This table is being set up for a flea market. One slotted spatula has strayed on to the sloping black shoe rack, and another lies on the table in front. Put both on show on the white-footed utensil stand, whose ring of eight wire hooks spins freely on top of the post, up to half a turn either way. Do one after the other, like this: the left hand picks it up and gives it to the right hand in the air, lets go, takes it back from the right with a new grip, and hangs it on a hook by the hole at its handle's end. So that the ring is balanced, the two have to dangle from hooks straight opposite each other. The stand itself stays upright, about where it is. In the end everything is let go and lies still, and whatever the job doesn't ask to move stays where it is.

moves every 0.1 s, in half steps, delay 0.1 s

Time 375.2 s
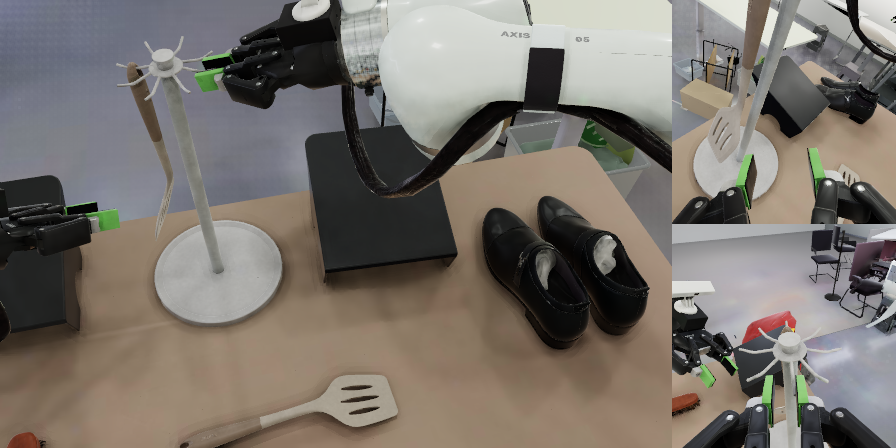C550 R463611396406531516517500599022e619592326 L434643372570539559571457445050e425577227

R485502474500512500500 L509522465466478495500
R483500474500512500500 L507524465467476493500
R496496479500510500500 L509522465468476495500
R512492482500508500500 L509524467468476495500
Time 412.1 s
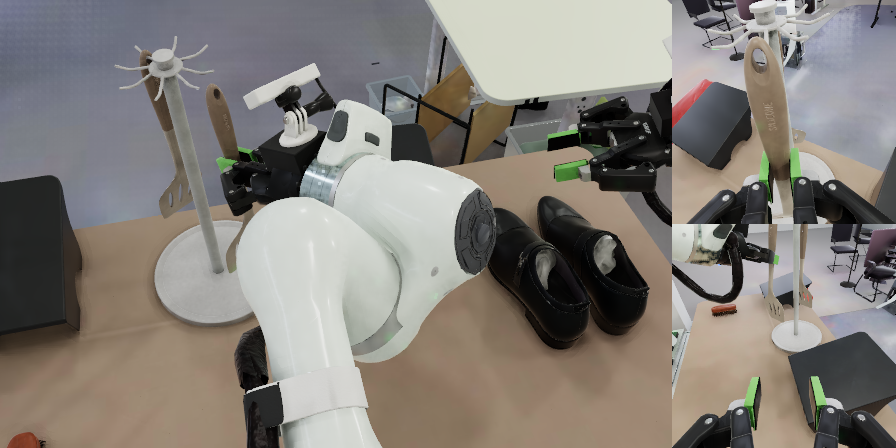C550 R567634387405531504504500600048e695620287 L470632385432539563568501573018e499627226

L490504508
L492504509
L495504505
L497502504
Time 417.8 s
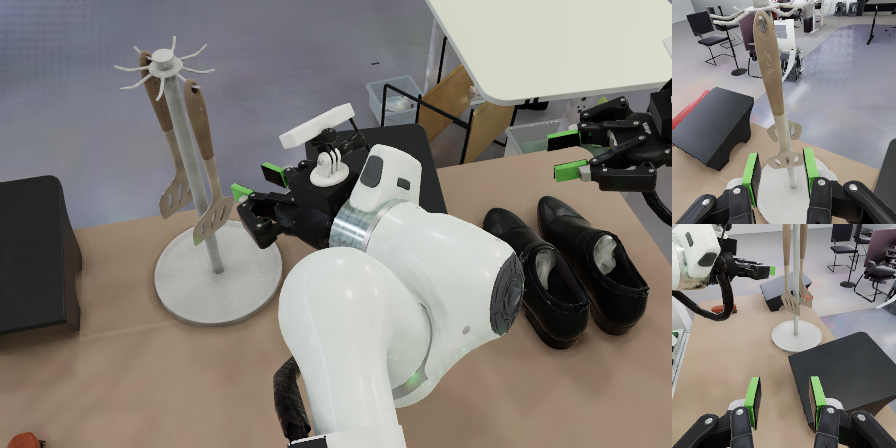C550 R567634387405531504504500600048e695620287 L476636380431530566569500573042e501636220

L508498489
L510498490
L513498488
L506498491
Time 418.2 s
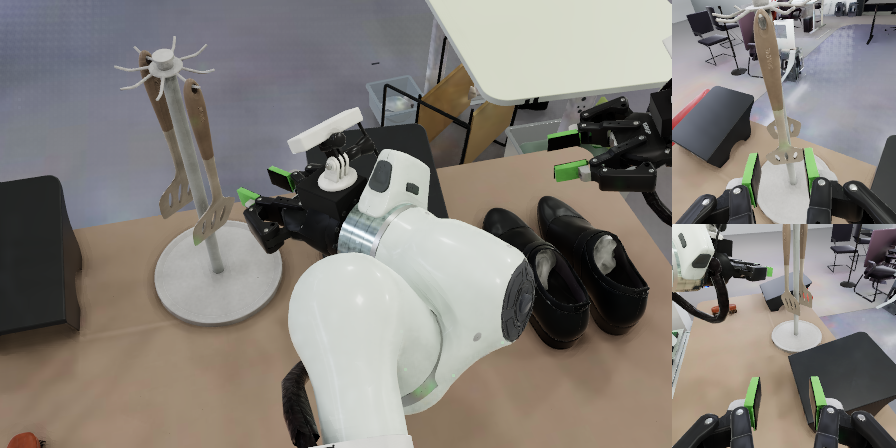C550 R567634387405531504504500600048e695620287 L478636378431530566569500573042e501636219

hold
hold
hold
hold
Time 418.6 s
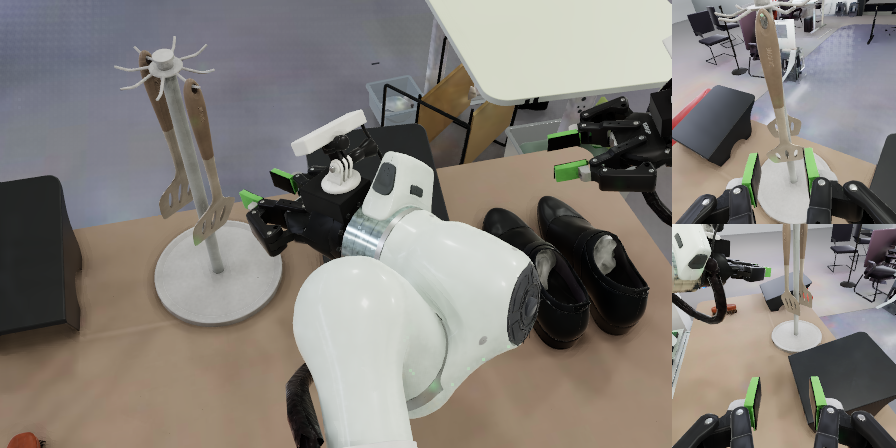C550 R567634387405531504504500600048e695620287 L479636377430530565569500573042e501636219

hold
hold
hold
hold
hold
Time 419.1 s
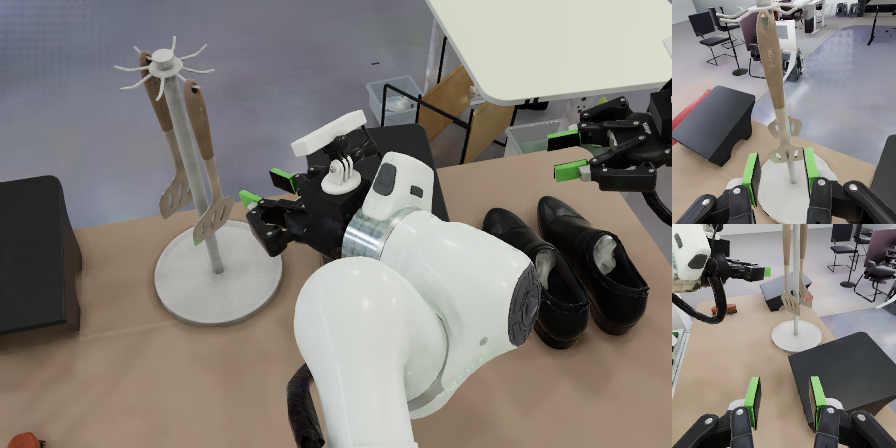C550 R567634387405531504504500600048e695620287 L479636377430530565568500573042e501637219

hold
hold
hold
hold
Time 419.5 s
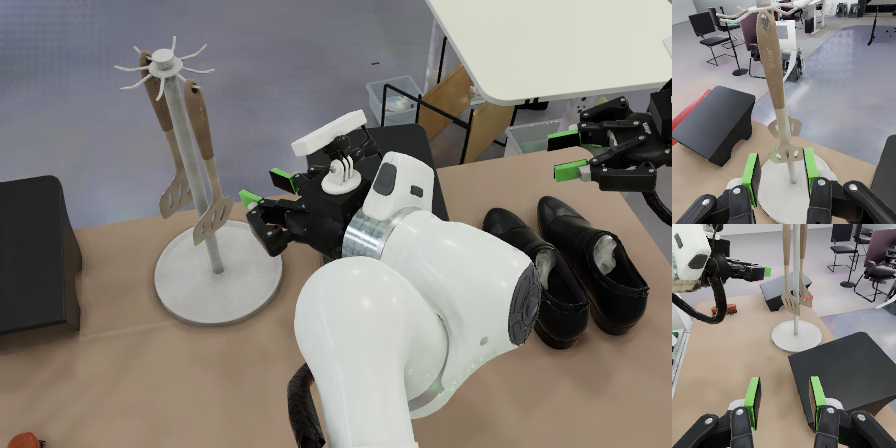C550 R567634387405531504504500600048e695620287 L479636377430529565568500573042e501637219

hold
hold
hold
hold
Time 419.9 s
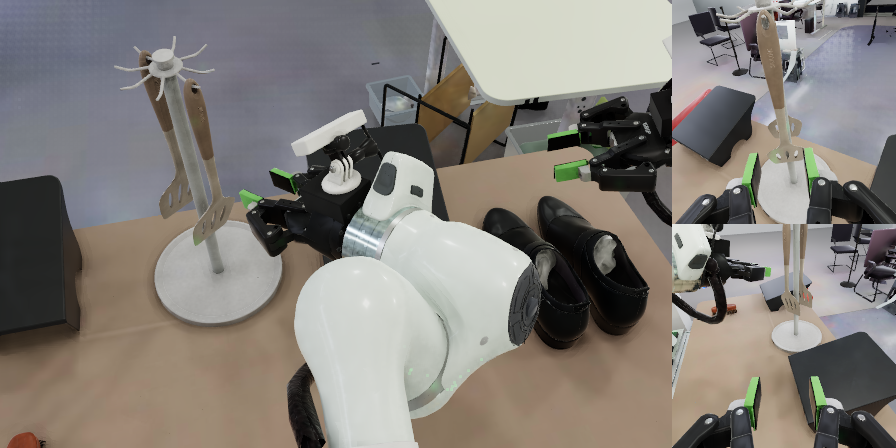C550 R567634387405531504504500600048e695620287 L479636377430529565568500573042e501637219

done
